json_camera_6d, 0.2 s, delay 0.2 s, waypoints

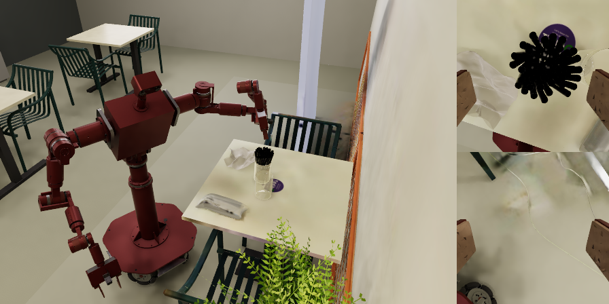R -563 664 1656, 26 93 24, -79 35 -50, 74. L 197 -102 1856, 22 80 56, 4 56 -83, 74. Base. Head 0 44. Camera 1266, 0 -83 -56
{"right": {"position": [-0.563, 0.664, 1.656], "rotation": [0.552, 0.065, -0.831, -0.793, 0.349, -0.499], "gripper": 0.074}, "left": {"position": [0.197, -0.102, 1.856], "rotation": [0.975, -0.201, -0.091, 0.039, 0.562, -0.826], "gripper": 0.074}, "base": [0.000, 0.000, 0.000], "head": [0.000, 0.768]}

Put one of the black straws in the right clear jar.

{"right": {"position": [-0.564, 0.664, 1.656], "rotation": [0.552, 0.065, -0.831, -0.793, 0.348, -0.499], "gripper": 0.074}, "left": {"position": [0.197, -0.101, 1.855], "rotation": [0.977, -0.188, -0.099, 0.025, 0.562, -0.827], "gripper": 0.074}, "base": [0.016, -0.004, -0.032], "head": [0.000, 0.766]}
